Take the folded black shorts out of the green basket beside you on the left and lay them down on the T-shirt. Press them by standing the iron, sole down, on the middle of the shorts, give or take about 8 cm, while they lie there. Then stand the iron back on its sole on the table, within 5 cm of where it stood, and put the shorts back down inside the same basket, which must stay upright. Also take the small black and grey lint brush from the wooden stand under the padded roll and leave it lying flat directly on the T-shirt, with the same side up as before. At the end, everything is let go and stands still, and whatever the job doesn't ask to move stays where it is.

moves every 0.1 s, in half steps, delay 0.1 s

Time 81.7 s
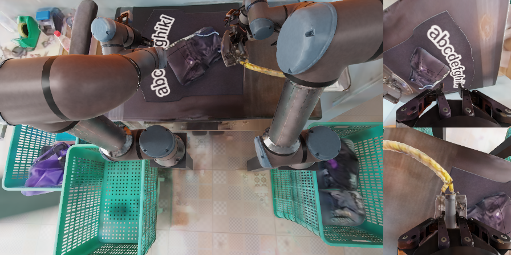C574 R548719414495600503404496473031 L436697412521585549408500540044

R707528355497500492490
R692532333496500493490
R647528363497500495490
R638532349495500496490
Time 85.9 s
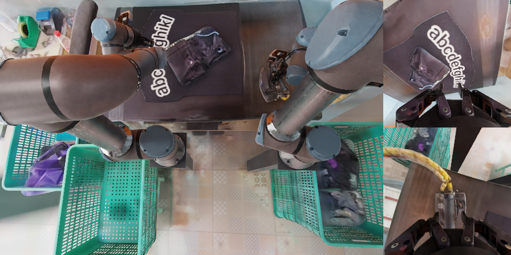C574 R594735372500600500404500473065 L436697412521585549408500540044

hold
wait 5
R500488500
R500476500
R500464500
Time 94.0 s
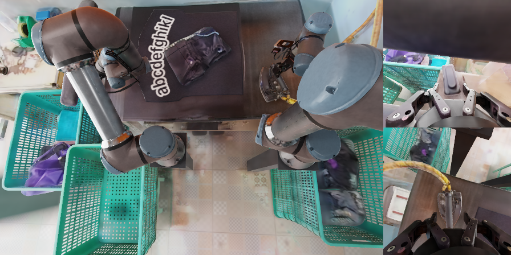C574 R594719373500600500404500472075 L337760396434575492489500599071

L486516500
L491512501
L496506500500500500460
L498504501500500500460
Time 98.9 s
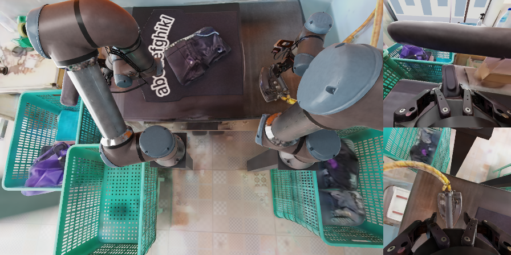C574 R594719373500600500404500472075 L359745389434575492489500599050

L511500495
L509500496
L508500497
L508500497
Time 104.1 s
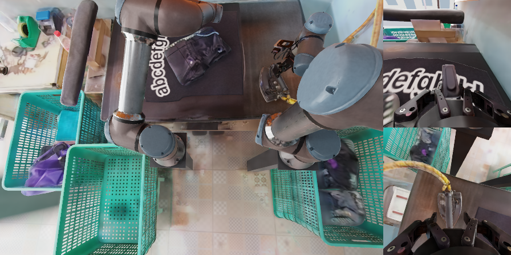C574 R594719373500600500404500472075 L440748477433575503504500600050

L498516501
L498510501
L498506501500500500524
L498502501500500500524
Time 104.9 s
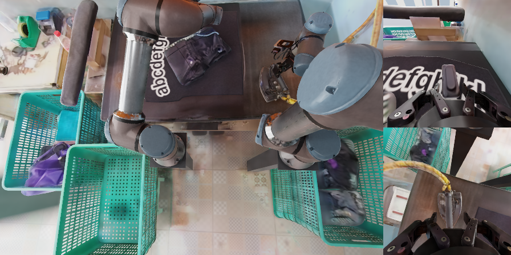C574 R594719373500600500404500472075 L440751477434575503504500600070

hold
hold
hold
hold
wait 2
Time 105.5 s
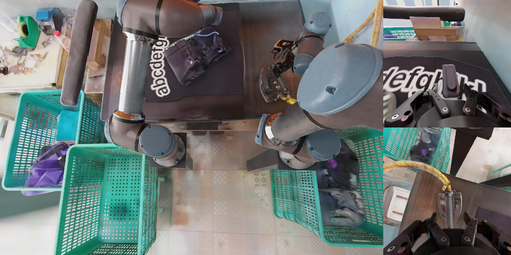C574 R594719373500600500404500472075 L440751476433575503504500600074

hold
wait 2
L503488501
L506478501
L508466502
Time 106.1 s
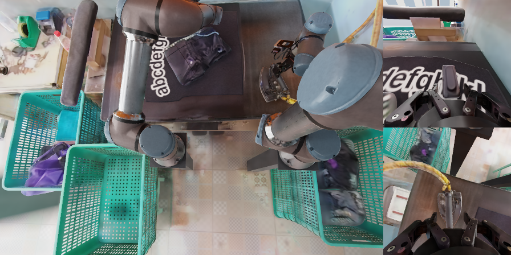C574 R594719373500600500404500472075 L440750477434575503504500600074

L509468499
L512464500
L513460501
L513458499
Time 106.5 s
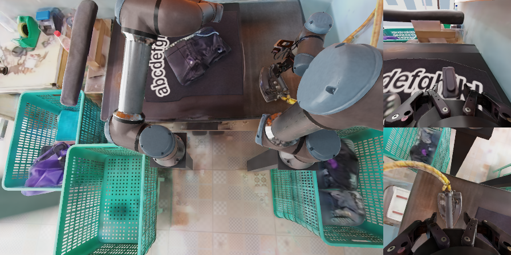C574 R594719373500600500404500472075 L441746477433575503504500600074

L514454500
L514452500
L514458500
L514458500
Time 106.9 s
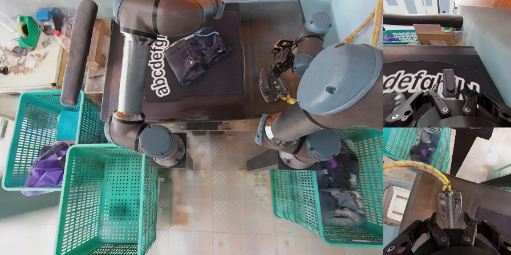C574 R594719373500600500404500472075 L442741477433575503504500600074

L514456500
L514454500
L512462500
L509472499
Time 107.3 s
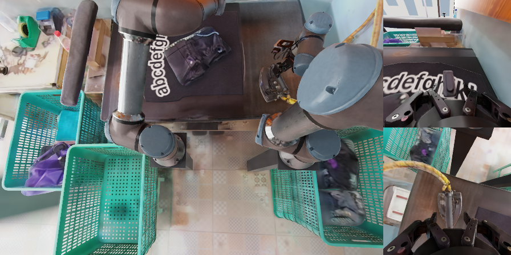C574 R594719373500600500404500472075 L443736477433575503504500600074

L507484500
L504490500
L504496500
L503498501
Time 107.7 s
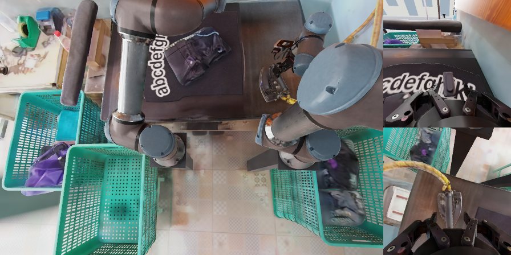C574 R594719373500600500404500472075 L444733477433575503504500600074

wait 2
L507502500
L518504495504494495500
L538508490511488491500
L562510482518480484500
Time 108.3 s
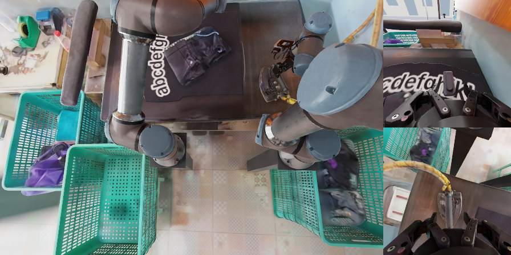C574 R594719373500600500404500472075 L445733476434575503503499600074

L585512474525472477500
L609516463531462471500
L633518455537454465500
L652518445538446459500
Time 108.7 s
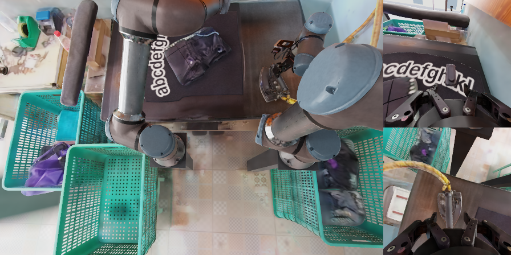C574 R594719373500600500404500472075 L455734474440580503492490599074

L669516437538440456500
L679514427538434452500
L688510419534430450500
L691506413530428447500
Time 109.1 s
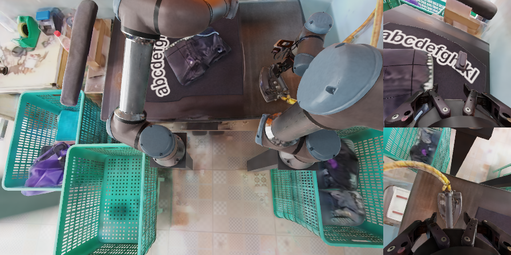C574 R594719373500600500404500472075 L474736467455589505466478591074

L692500407524426449500
L689496402520426449500
L681492400514428451500
L669488401509432454500
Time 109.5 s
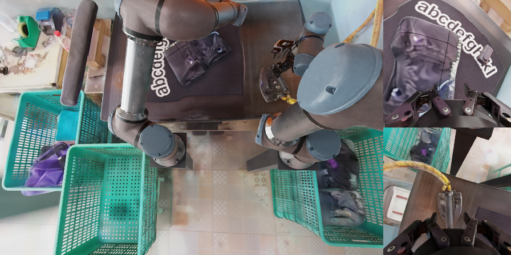C574 R594719373500600500404500472075 L497736456473596504436479574074

L654486406503438457500
L636484412500444462500
L616484421498452468500
L592486436497460476500
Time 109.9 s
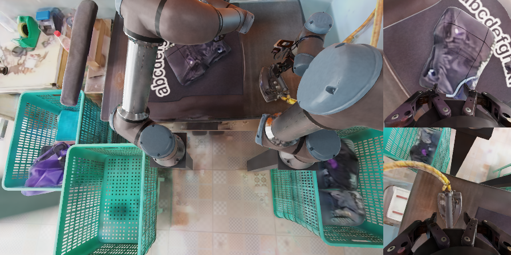C574 R594719373500600500404500472075 L516735445491600502416491553074

L566490451496472483500
L542494468498482489500
L523498480498490494500
L511500491500494496500
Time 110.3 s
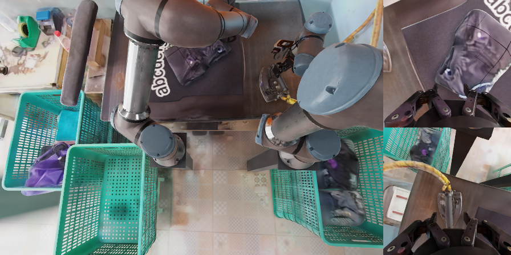C574 R594719373500600500404500472075 L526733438499600500409499542074

L504502495
hold
hold
hold
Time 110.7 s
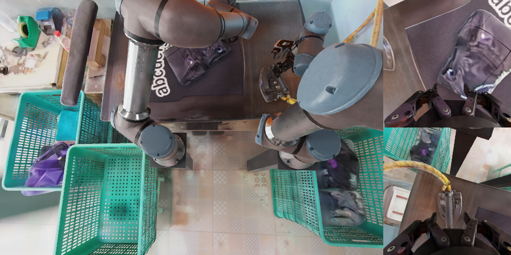C574 R594719373500600500404500472075 L527733438500600500408500540074

hold
hold
hold
hold
L498510501500500500485
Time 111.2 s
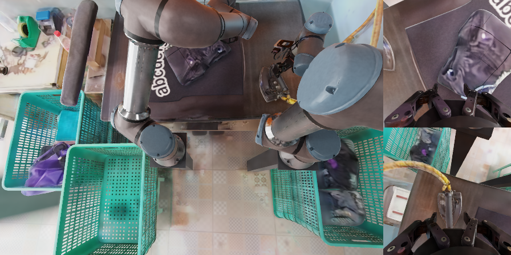C574 R594719373500600500404500472075 L527733437500600500408500540074

L498522504500498500485
L498534504500498500485
L498546504498496501490
L498540501498496501495
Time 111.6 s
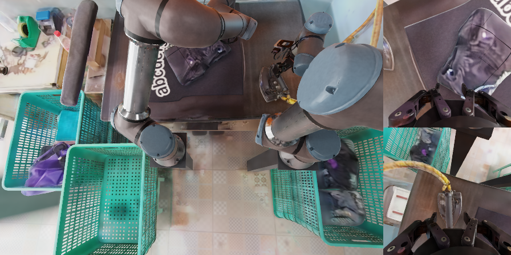C574 R594719373500600500404500472075 L527735438501600500408500539062

L498542501498496501486
L499544503500496500486
L499546503500496500486
L499550503
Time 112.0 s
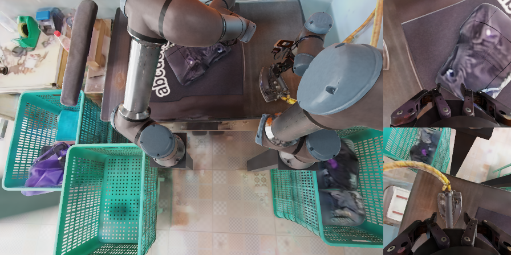C574 R594719373500600500404500472075 L526739438500600500407500538055

L498542501500496500495
L498538501
L497536499
L499534498
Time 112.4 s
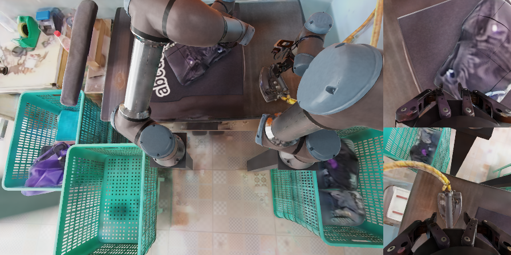C574 R594719373500600500404500472075 L526744439501600500407500537045

L499532498
L499526498
L499518498
L499512498498500501460
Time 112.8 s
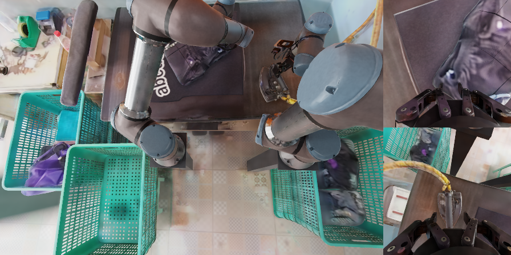C574 R594719373500600500404500472075 L526747439501600500407500536045

L499508498498500501460
L499506498498500501460
hold
L499502498498500501465
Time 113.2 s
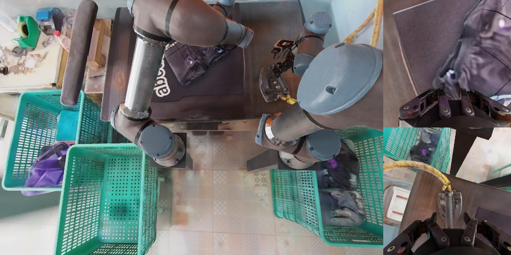C574 R594719373500600500404500472075 L526748439501600500407500536027

L499502498500500500480
L501500497500500500491
L501500497500500500491
L501500497500500500491
hold
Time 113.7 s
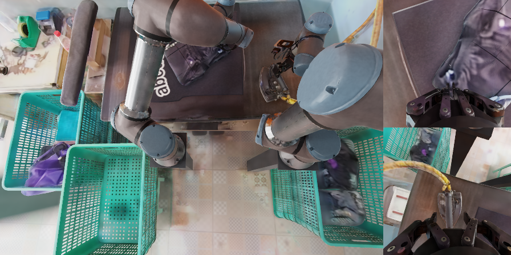C574 R594719373500600500404500472075 L526749439500600500407500536009

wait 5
L502486499
L502474499
L501464497
L502452499
L503456501
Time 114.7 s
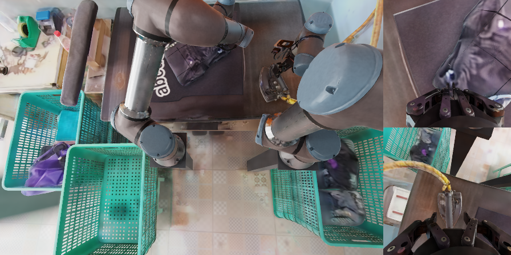C574 R594719373500600500404500472075 L526747438500600500407500536009

L503454501
L504452502
L504448502
L504444502
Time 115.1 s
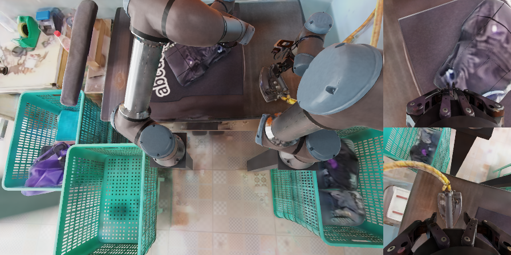C574 R594719373500600500404500472075 L526743438500600499407500536009

L504452502
L504464502
L504474502
L504482502
